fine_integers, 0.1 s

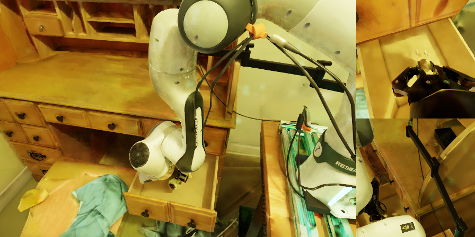R 421 -120 -218, -20 -51 -84, -95 32 3, 31. Camera 282 418 509, 20 -77 -61, -97 -25 0
42121,-12025,-21842,15382,-21219,4238,3126

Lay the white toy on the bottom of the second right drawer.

43147,-13040,-24403,15407,-21050,4785,0
